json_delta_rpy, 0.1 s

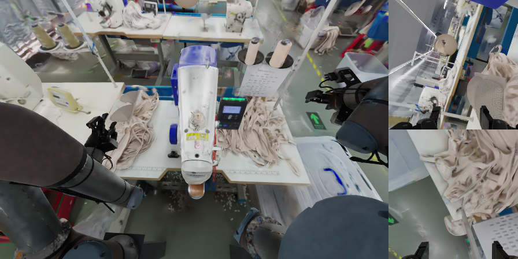R 546 -468 296, 64 -8 -77, 31 94 16, 78. L 492 412 223, 99 7 -11, -8 -27 -96, 50. Camera 79 0 745, 58 4 -81, 5 -100 -2

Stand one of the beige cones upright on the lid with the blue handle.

{"right": {"position": {"x": 14.7, "y": 10.2, "z": 14.4}, "rotation": {"roll": -0.9, "pitch": -1.4, "yaw": 2.1}}, "left": {"grip": 0.57}}
